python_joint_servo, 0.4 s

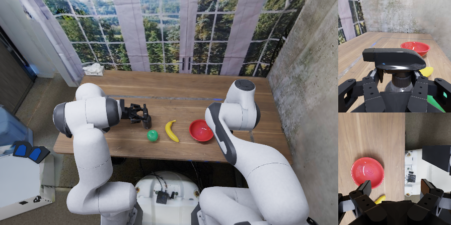R joints -1 -41 0 -152 -1 113 45, 336 -258 317, 3 -2 -100, -100 1 -3, 85. L joints 6 29 11 -125 -82 95 109, 530 159 135, 17 -96 -24, -99 -17 0, 51. Camera -151 2 1151, 57 1 -82, 3 -100 2
right.servo_j([-0.015, -0.722, 0.007, -2.662, -0.018, 1.968, 0.788])
right.gripper.move(0.085)
left.servo_j([0.097, 0.509, 0.193, -2.174, -1.427, 1.660, 1.894])
left.gripper.move(0.051)

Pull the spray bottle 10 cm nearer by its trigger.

left.servo_j([0.101, 0.534, 0.189, -2.152, -1.431, 1.664, 1.898])
left.gripper.move(0.085)
